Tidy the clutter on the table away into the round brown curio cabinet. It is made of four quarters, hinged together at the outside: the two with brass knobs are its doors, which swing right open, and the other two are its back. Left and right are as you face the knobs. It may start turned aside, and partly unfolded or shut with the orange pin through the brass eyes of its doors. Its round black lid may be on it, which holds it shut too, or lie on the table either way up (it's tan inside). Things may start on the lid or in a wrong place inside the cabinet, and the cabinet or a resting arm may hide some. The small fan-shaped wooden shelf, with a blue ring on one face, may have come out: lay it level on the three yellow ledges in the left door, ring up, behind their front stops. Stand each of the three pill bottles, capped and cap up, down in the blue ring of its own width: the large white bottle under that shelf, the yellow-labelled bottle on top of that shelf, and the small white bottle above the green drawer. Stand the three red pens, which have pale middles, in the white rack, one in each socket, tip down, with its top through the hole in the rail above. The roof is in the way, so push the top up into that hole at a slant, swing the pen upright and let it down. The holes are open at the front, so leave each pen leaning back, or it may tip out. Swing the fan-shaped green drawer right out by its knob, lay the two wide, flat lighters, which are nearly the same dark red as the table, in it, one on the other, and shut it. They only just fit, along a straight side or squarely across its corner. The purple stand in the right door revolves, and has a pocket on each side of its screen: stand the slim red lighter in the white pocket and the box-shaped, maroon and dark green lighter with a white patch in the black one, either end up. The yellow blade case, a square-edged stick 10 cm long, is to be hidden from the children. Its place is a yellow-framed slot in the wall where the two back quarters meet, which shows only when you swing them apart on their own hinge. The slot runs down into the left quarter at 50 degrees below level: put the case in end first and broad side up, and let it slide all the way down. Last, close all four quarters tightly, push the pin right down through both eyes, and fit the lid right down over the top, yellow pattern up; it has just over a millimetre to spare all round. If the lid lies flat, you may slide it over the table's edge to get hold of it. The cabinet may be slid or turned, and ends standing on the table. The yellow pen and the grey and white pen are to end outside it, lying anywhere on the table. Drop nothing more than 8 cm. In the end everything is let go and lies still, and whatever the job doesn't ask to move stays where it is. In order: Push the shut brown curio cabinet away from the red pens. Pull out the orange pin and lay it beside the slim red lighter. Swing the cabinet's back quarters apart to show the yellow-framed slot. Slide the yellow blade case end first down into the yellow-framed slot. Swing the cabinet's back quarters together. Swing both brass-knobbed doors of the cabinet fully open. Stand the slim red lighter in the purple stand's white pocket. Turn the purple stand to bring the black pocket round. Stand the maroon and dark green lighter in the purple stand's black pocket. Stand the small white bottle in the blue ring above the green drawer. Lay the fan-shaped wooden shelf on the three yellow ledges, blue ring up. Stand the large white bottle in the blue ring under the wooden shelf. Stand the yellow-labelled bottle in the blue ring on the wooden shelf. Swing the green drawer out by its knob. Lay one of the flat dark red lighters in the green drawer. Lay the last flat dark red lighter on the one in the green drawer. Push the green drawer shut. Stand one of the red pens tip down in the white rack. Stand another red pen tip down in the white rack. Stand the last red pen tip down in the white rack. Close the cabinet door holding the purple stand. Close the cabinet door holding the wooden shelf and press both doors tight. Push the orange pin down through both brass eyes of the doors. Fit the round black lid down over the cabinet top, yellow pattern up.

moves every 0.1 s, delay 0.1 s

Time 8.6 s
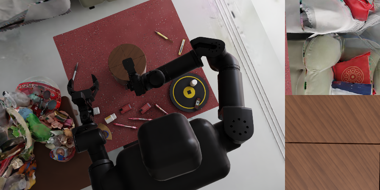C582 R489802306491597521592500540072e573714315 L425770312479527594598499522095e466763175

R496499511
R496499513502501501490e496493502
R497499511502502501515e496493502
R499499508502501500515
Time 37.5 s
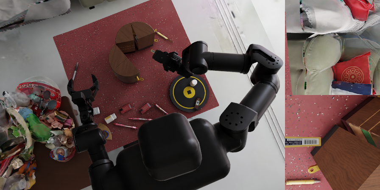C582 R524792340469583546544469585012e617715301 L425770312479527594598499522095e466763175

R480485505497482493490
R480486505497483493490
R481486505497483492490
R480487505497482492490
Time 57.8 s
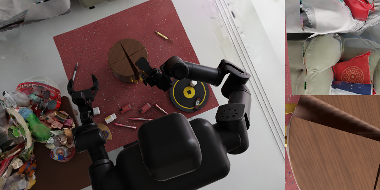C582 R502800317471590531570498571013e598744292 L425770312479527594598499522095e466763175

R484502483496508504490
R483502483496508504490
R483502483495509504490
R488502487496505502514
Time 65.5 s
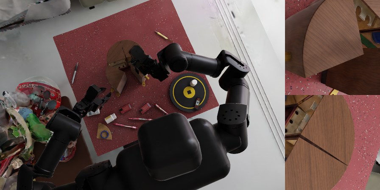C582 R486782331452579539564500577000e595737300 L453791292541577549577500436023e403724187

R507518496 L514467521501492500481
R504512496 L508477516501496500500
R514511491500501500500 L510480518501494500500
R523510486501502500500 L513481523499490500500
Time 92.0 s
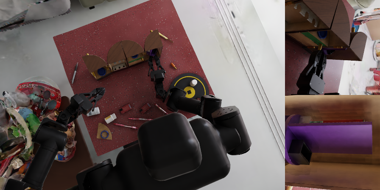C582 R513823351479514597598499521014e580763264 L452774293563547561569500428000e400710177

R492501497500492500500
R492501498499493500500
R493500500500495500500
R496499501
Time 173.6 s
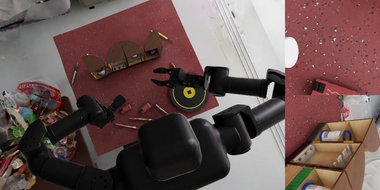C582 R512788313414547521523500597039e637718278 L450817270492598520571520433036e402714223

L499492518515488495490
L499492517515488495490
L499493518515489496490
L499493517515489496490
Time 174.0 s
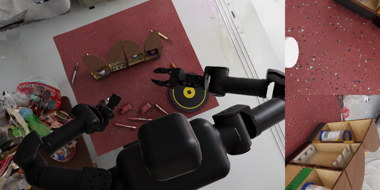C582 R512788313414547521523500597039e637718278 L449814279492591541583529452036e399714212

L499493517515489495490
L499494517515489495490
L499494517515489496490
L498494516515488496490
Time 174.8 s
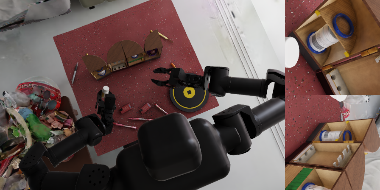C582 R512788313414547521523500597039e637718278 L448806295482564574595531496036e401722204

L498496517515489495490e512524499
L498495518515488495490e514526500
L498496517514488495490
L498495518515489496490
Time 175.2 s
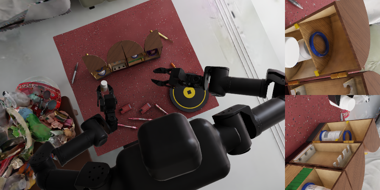C582 R512788313414547521523500597039e637718278 L447803303473548584596523518036e406731205

L497495518515489496490
L498497516514489496490
L498497514511491497490
L498498511509493498490
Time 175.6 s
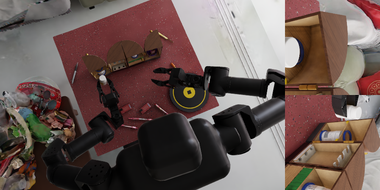C582 R512788313414547521523500597039e637718278 L446800310462531587592512536036e413740208

L497498507505496499490e511512498
L498500505504497499490e510511496
L498499506505496498490
L499499507505495498490
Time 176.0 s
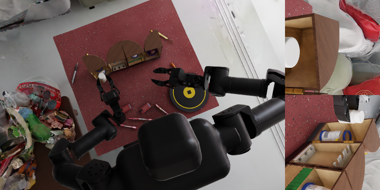C582 R512788313414547521523500597039e637718278 L445798313457524587590506543036e418745209

L499498507505495499490
L499498507506496499490
L499499505505497499490
L498501502e507507495
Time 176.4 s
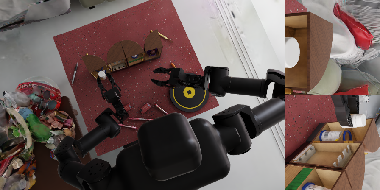C582 R512788313414547521523500597039e637718278 L445797316452518586588501548036e422749211

Le504504494
hold
hold
hold
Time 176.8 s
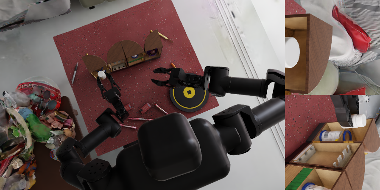C582 R512788313414547521523500597039e637718278 L444797316451517586587500549036e424750210

L494501511
L489501521
L489499519500499499490
L491498515
L492499514
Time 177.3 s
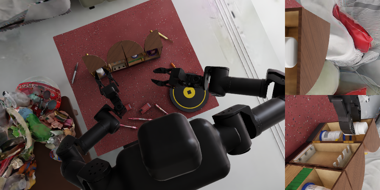C582 R512788313414547521523500597039e637718278 L441798322452518586587500549036e424750212

L491498514e504502502
L493499511e504503501
L494500507
L496501506
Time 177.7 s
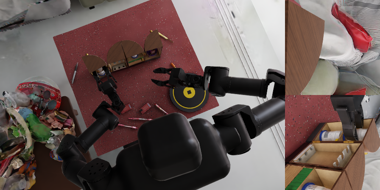C582 R512788313414547521523500597039e637718278 L439798327452518586587499549036e425751213

L496499506
L497499505
L498499503
L499500502
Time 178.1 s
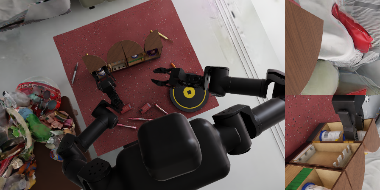C582 R512788313414547521523500597039e637718278 L438798329451518586587499549036e426751214

L499502501
L499504501
L499504501
L500503500
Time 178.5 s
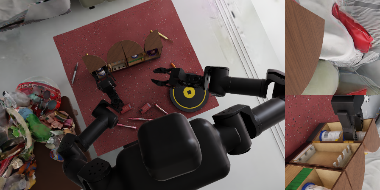C582 R512788313414547521523500597039e637718278 L437799329451518586587500549036e426751215

hold
hold
hold
hold
R514505501500500498500 L500500500500500500514
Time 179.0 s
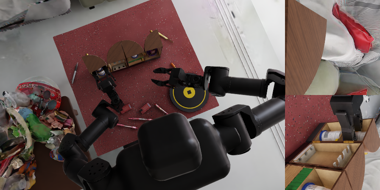C582 R512788313414547521523500597039e637717278 L437799329451518585587500549036e427751215

R528511502499501497500 L500500500500500500506
R531514502499502497500
R531515501498502497500 L503500493
R533516501498502496500 L507500485
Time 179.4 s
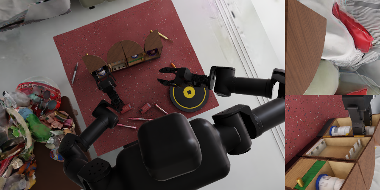C582 R522791314416549522525500597039e640712277 L438799329451518586587499549040e426751214

R531515501499502496500 L509501484
R530515500499502497500 L510502484
R533515501499502497500 L510501483
R531515501499501496500 L509502484
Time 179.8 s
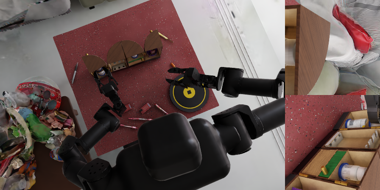C582 R534796315418553524528500596039e642707276 L441799323451518585587500550040e426752212

R531515501498501496500 L514502487497501499484
R533515501498502497500 L519501488495501498484
R532514502499502497500 L519501491495501497487e502503491
R518509500 L525502499490502495494e503503497
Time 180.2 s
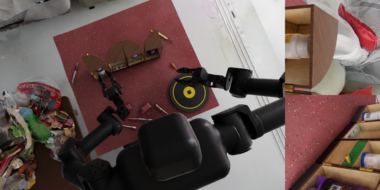C582 R546801316421556524529500596039e643703276 L447800318452522585587500549028e425752210

R506504499 L532503507486503493500
R500501498 L525496509491502495500
R500501498 L523496510491502495500
R500501498 L529501510486503494500
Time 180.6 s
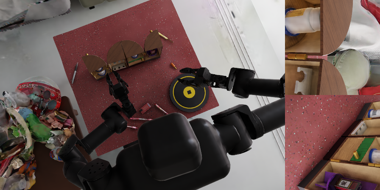C582 R549802317422557525530500595039e643702276 L457802320457540581588502547025e427752212

R500501498 L524495510491502495500e509504510
R500501498 L523495510491502495500e513506510
L530503508486502493500
L524497509491502495500
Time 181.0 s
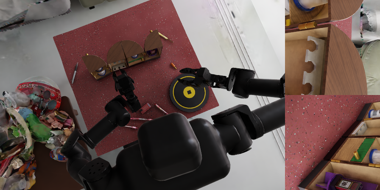C582 R549803316422557525530500595039e643702276 L467803322463557573590502543025e430753217

L521496511491502496500
L527502509486502495500
L522496511491502496500e517502518
L521497511491502495500e519501518
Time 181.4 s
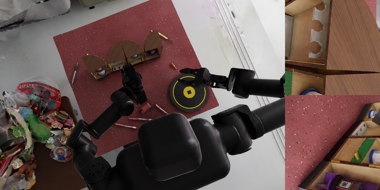C582 R549803316422557525530500595039e643702276 L478803326470571564592502540025e436754227

L528503509486502493500
L522498509491502496500
L517498510491501497500
L521502507488501496500
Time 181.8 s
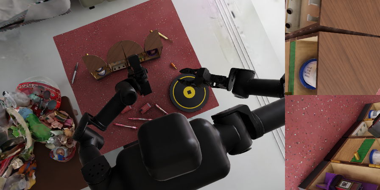C582 R549803316422557525530500595039e643702276 L487804329478582553593501537025e444753235

L522498511490502495500
L510499506495501498500
L507500505496500498500e499488516
L511501504495501498500e499485519
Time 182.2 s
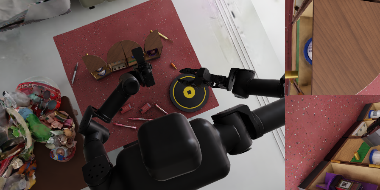C582 R549803316422557525530500595039e643702276 L495804331484589542593500536025e449750242

L509499506496502499500
L509499504496501499500
L507500503496501499500
L507499503497501499500e498486514
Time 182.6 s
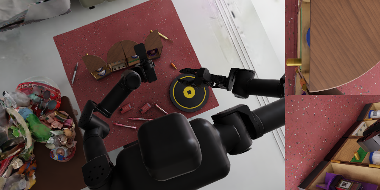C582 R549803316422557525530500595039e643702276 L499804332486592537594500534025e450746248

L506500503497500499500e495483515
L504500504497501500500
L504500503
L502499502
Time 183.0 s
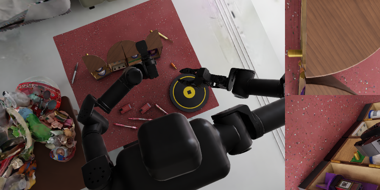C582 R549803316422557525530500595039e643702276 L501804333488594532594500534025e450741253

Le496494504
Le496495503
hold
hold
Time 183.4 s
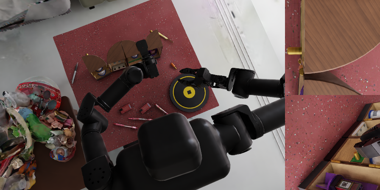C582 R549803316422557525530500595039e643702276 L502804334489594532594500534025e450740254

hold
L497509508
L494518516
L493520514
L495518508e503492507
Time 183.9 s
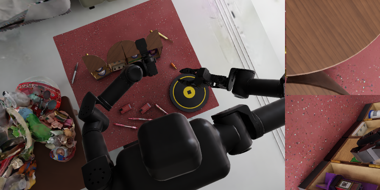C582 R549803316422557525530500595039e643702276 L500809337489594532594499533024e451739255

L498510503499500500482e500494505
L497503502500500501482
L500499501500500500487
hold
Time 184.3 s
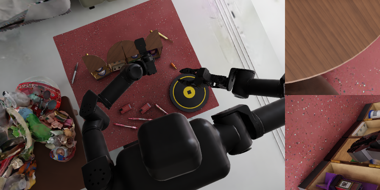C582 R549803316422557525530500595039e643702276 L500812339489594532594500533010e452737257

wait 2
L500500495500508500500
L501500489500516500500
L500499487501519500500
L499499487501519500500
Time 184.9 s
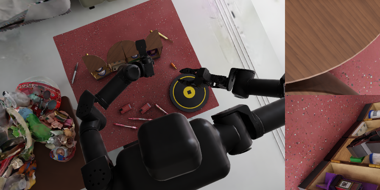C582 R549803316422557525530500595039e643702276 L500812336494594533598500520010e448736256

L498499487500519500500
L498499487500519500500
L497499488500519500500
L496500488500520500500
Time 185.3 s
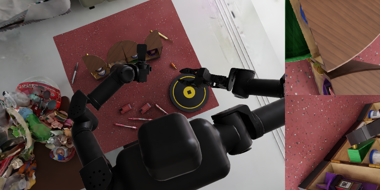C582 R549803316422557525530500595039e643702276 L499812331503594534600500493010e440732255

L495500488500520500500
L494499488500519500500
L493499488500519500490
L493500488500519500490
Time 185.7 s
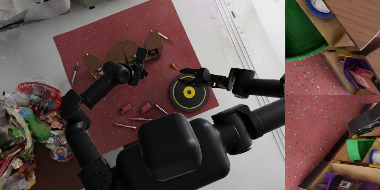C582 R549803316422557525530500595039e643702276 L496812326512594532594499465010e434727255

L492500489500519500490
L491500490500519500490
L490500490500519500490
L490500491500519500490
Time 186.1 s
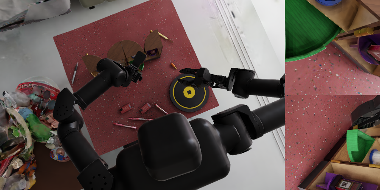C582 R549803316422557525530500595039e643702276 L493812322521594527581499441010e429721255

L489500492500519501490
L489500492501519501490
L488500493501519500490
L488500494500519500490
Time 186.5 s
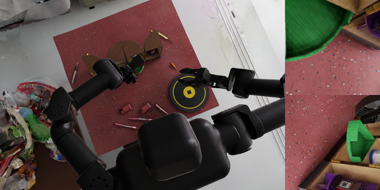C582 R549803316422557525530500595039e643702276 L488812319527594521562500421010e424715255

L488500495500519500490
L488500496500519500490e493491497
L487500497500519500490e494493497
L488500498500519500490
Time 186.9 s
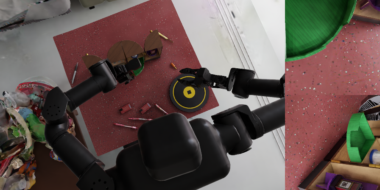C582 R549803316422557525530500595039e643702276 L483812318532594513538500407010e421709254

L487500499500519500490
L487500499500519500490
L487500501500519500490
L488500501499518500490
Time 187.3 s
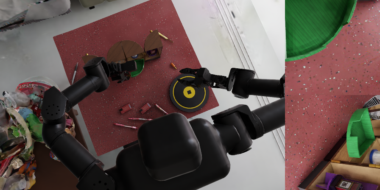C582 R549803316422557525530500595039e643702276 L478812317534594504511500401010e420707254

L493500501499510500514
L498500500500503500514
L500500499500501500513
L500501499500501500506
